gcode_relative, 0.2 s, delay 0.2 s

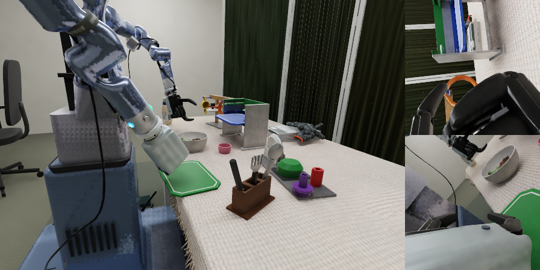R 168 -204 87, 3 98 -19, 68 -16 -71, 44, tips -11 65 133, -10 130 139, -16 85 83, -34 84 78, -53 89 76. L 342 197 107, 90 -40 -19, -16 11 -98, 62, tips 20 54 129, 23 135 137, 23 85 77, 39 86 69, 57 92 62. Camera 102 -782 286, 27 92 -28, 96 -28 0

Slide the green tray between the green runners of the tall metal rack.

T1 G91 G1 X-10.2 Y-0.7 Z-1.0 A3.0 B4.8 C-5.8 S38.3
T2 G91 G1 X0.0 Y0.0 Z0.0 A0.0 B0.0 C0.0 S68.9
